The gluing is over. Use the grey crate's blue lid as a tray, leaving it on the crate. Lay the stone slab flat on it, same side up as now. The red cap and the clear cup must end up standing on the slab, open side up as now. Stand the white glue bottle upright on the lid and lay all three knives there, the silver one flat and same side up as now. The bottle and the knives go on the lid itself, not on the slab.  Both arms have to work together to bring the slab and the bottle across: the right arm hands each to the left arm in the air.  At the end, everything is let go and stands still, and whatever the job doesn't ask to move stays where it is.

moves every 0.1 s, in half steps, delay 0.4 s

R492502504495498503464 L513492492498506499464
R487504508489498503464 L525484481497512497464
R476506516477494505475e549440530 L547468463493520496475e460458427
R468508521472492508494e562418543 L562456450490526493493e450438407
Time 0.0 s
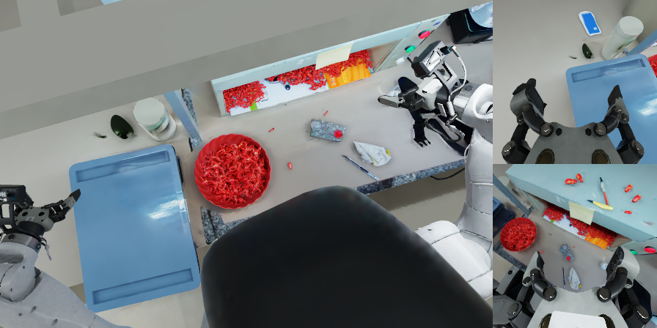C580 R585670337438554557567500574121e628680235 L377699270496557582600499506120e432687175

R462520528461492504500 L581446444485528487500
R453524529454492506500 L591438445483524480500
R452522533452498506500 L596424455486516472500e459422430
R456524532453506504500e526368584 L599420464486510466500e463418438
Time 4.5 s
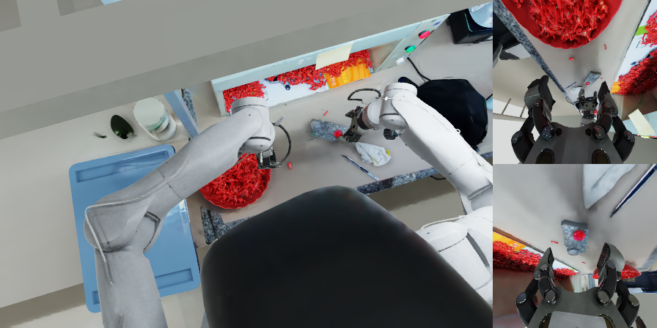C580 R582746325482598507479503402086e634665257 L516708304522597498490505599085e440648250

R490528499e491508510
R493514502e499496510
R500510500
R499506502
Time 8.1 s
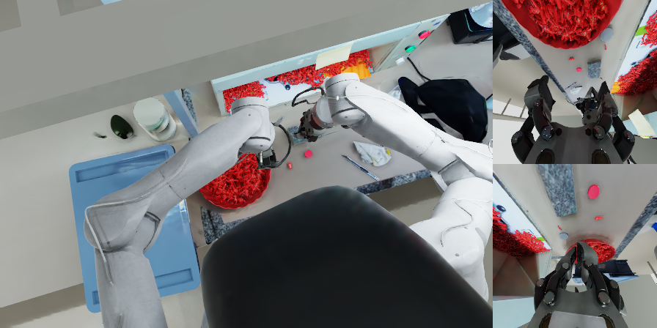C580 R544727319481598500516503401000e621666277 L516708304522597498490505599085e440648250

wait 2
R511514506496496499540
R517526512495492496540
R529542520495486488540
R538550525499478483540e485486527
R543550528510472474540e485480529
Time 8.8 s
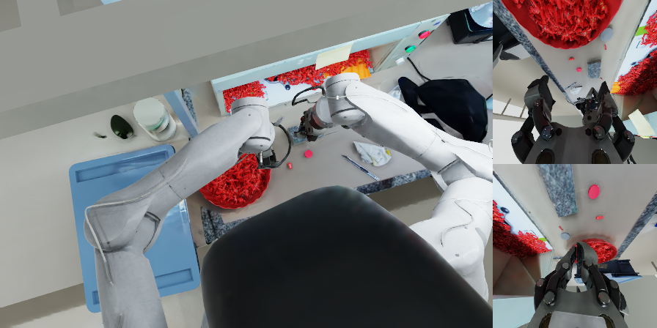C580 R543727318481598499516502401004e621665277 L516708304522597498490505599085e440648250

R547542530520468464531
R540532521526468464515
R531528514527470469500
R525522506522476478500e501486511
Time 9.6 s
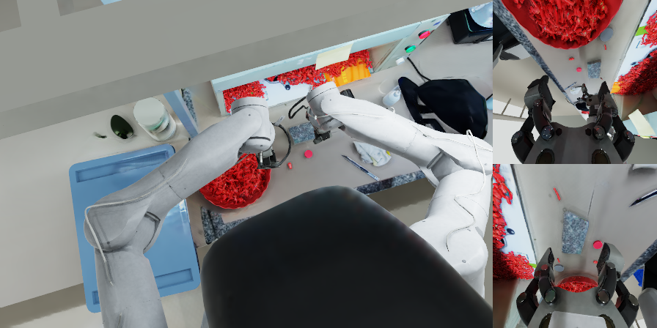C580 R558741327513598515548507412085e617665281 L516708304522597498490505599085e440648250

R515510505490512520500e526466498
R518508510483520528500e528462498
R517506512477524533500
R516504516477526533500
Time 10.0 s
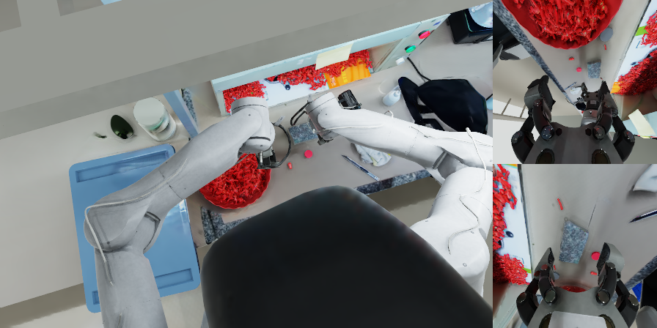C580 R561744329515597521553510416085e619662282 L516708304522597498490505599085e440648250

R512504510478524531500
R511504506483516522500
R509504505489512513500
R503502503496506507500
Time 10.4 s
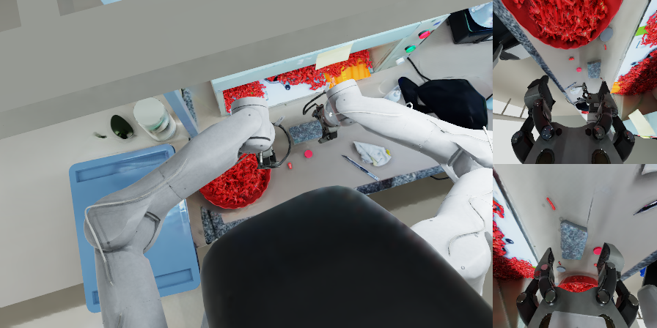C580 R563746329496600507539508408085e623657281 L516708304522597498490505599085e440648250

Re501490504
Re500490506
hold
R499496502
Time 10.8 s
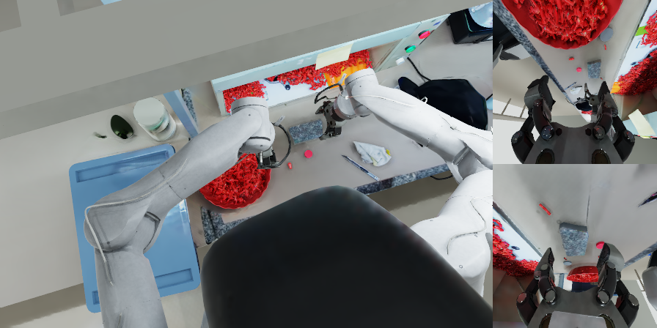C580 R564748330482598498528503404085e625656280 L516708304522597498490505599085e440648250

hold
hold
hold
hold
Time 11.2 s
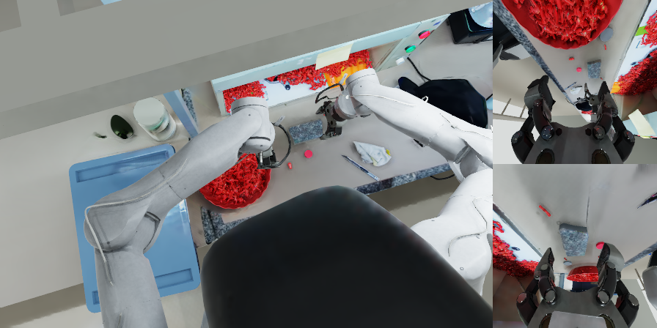C580 R564748330481598498528503404085e625655280 L516708304522597498490505599085e440648250

R494514500
R489530501
R488548498
R489556494
R492542493
R494524494
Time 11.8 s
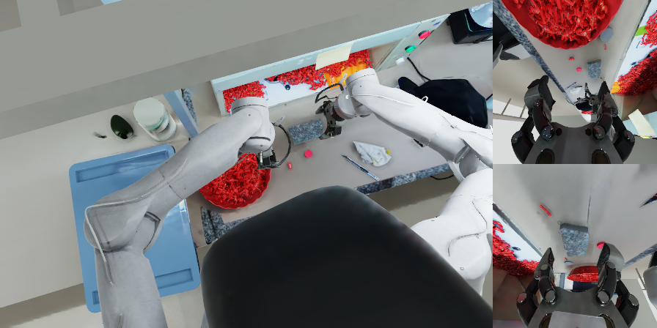C580 R564749330481598498528503404085e625655280 L516708304522597498490505599085e440648250

R496512499e492492512
R498510499e494488513
R501506503
R501506504
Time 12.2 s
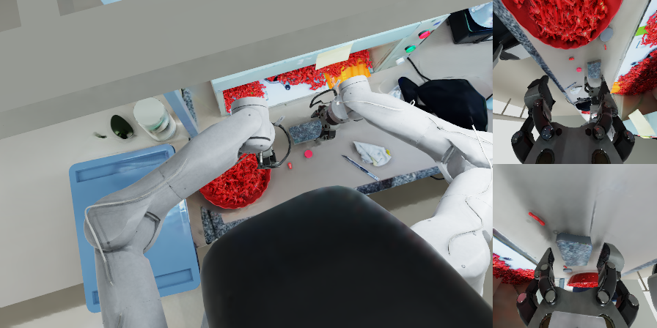C580 R562757330481598498528503404085e621659281 L516708304522597498490505599085e440648250

R500504500500500500460
R500502500500500500460
R500502500500500500460
R501502498500500500460
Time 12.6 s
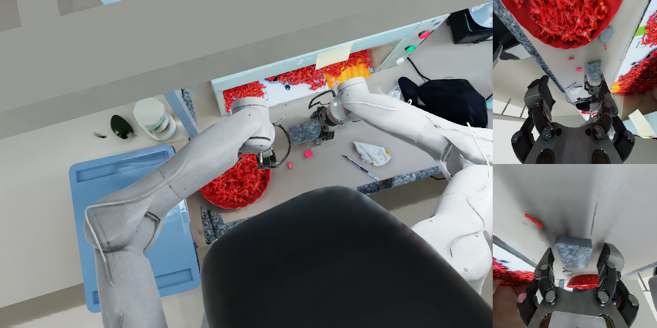C580 R561759330481598497528503404085e620658283 L516708304522597498490505599085e440648250

R501502498500500500460
R500502500500500500460
hold
hold
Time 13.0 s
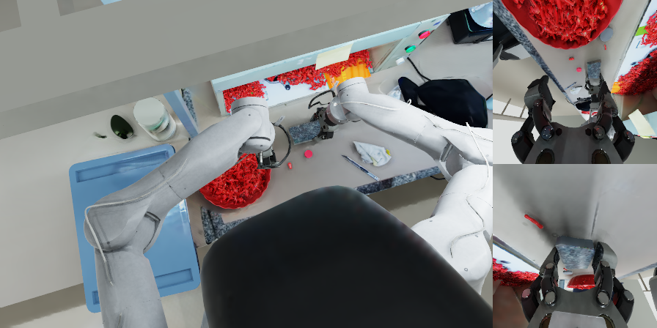C580 R561759330481598498528503404066e620658283 L516708304522597498490505599085e440648250

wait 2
R501490498
R501480498
R497470497
R492462499500502500490
R481456488502504501490
R473452479502506501490
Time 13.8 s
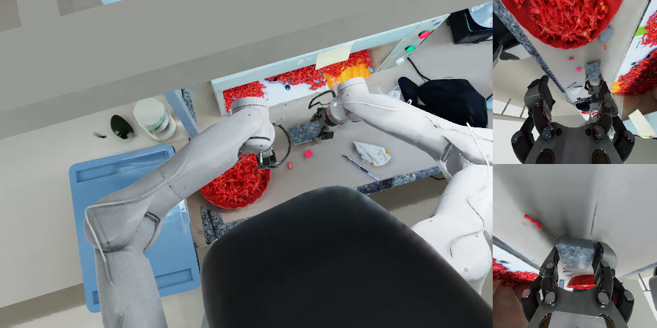C580 R562759329481598497528503404066e621658283 L516708304522597498490505599085e440648250

R460444462499508502490
R453438458501510503490
R441428448501510503490
R435424442501510503490
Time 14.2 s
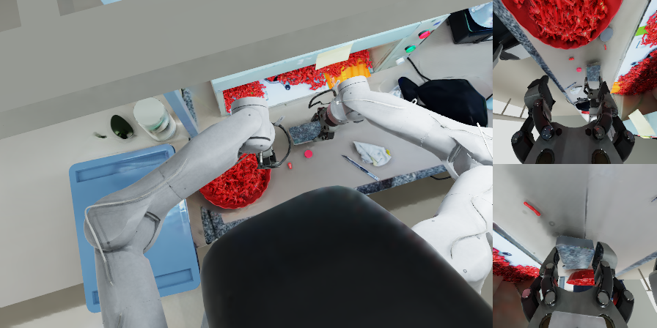C580 R560752327482598497525502403066e623655282 L516708304522597498490505599085e440648250

R433426445501508503490
R438434449501506503490
R448446458501504503490
R455456463501502503490
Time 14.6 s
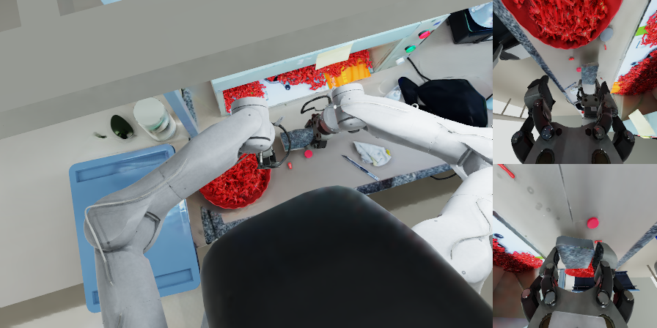C580 R551741317482598499517502401066e625652281 L516708304522597498490505599085e440648250

R468468475
R474476481
R486486491
R492492498
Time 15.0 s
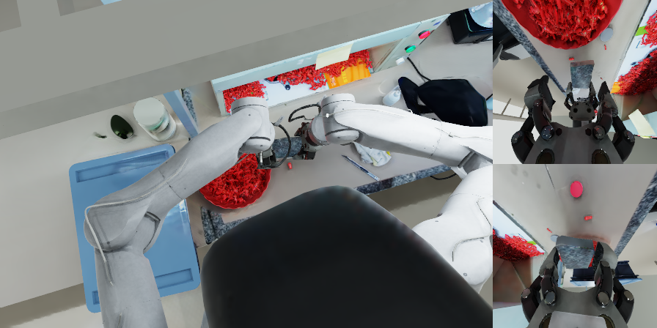C580 R540730307482598500511502401066e625652282 L516708304522597498490505599085e440648250

R497496501
R497496501
R497496501
R497496501
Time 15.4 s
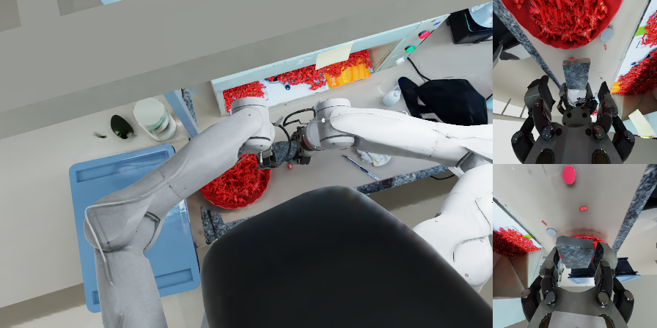C580 R537727304481598500511502401066e623652283 L516708304522597498490505599085e440648250

hold
hold
hold
R500500500500500500460
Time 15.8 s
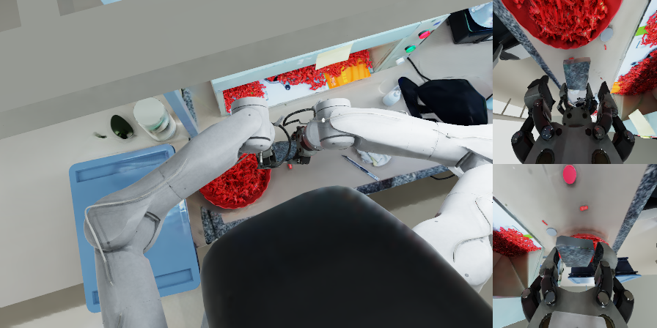C580 R537726304481598501511503401066e623652283 L516708304522597498490505599085e440648250

R502502501500500500460
R502502501500500500473
R502502501500500500486
hold
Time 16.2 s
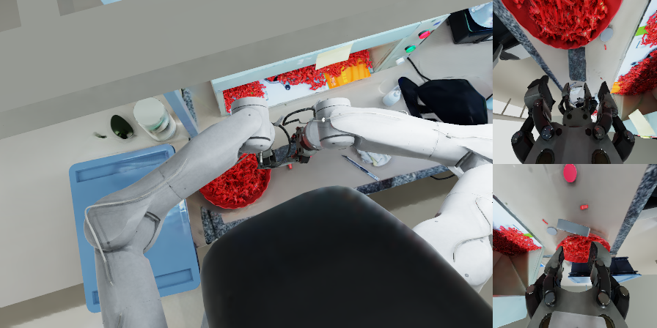C580 R536726304481598501511503401037e623652283 L516708304522597498490505599085e440648250

hold
hold
R503502499504494501540 L501502498501498498495
R503502499509488505540 L503502497501496496495
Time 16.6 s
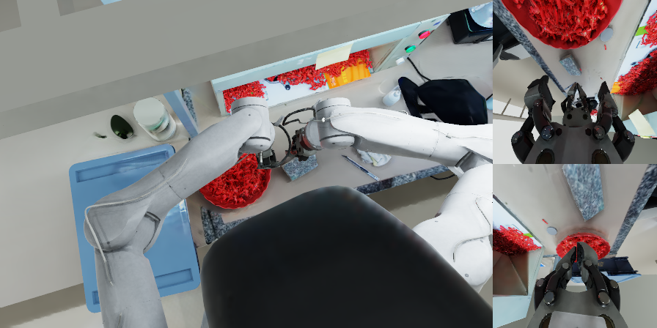C580 R536726304481598501511503401000e623652283 L516708304522597498490505599085e440648250

R505504497518476510540 L504502495502494494500
R507504498524466512540 L504502493503494490500e479492493
R513506493529458513539 L507502490502490488500e474494490
R514508494533454517526 L503504490502488488500
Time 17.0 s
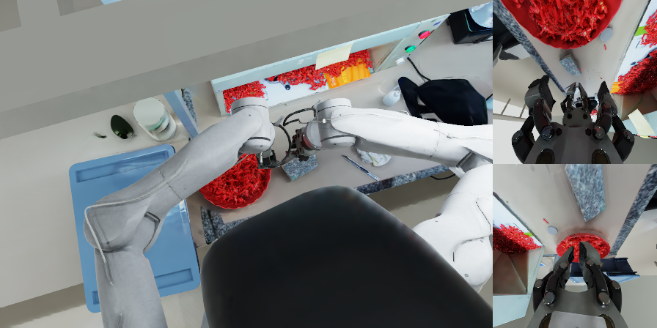C580 R536726305479598502514505401019e624652283 L516708304523597498490504599083e440648250

R519510491533456515510 L509504486503488484500
R521510494532458512500 L510506482504486482500
R518510491530458512500 L513504479504484482500
R519510493532460512500 L513504479504484482500
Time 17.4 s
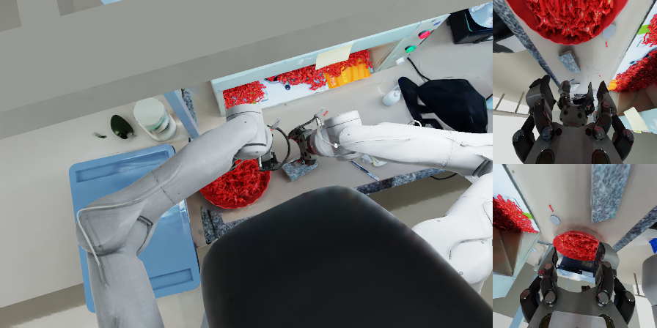C580 R536726306467593515538528412075e630648278 L517708303529596501484504599081e436648248

R519512493532460510500 L513504479504488482500
R519512493532460510500 L510504480503488484500
R518512495536458511500 L509504484502490488500
R522514496539458510500 L509504486501492490500
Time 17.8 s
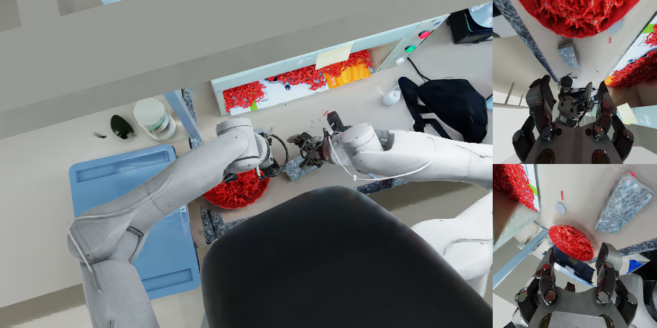C580 R537727306450583524558552438080e637642271 L519709300540591507474503597081e431652243

R525516495539458508500 L505502491502494492500
R523516495540456506500 L504500493502496492500
R523518495540456506500 L503500497
R522516496542456507500
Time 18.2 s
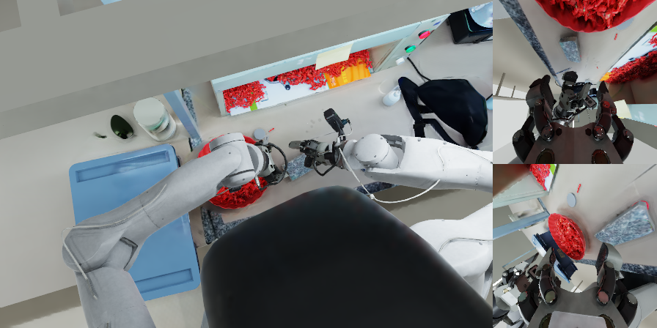C580 R538727306435571527566571475080e640638267 L520709297548587512467504594081e427656238

R524518497542458505500
R522518496542458505500
R521516498543458503500
R521518498544456501500
